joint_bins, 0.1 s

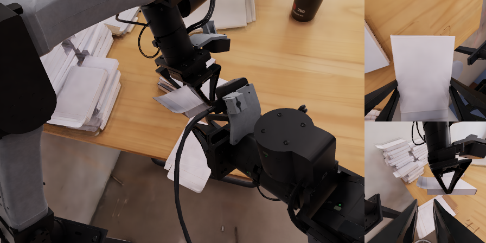R joints 56 81 37 22 1 15, 234 39 163, 52 76 -38, 74 -63 -24, 31. L joints -26 124 109 -81 25 10, 327 74 115, -27 -34 -90, -51 -74 43, 86. Camera 40 -10 558, 43 19 -88, 23 -97 -10

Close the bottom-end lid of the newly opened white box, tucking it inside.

130 130 130 128 130 129 77 128 128 128 128 128 128 216
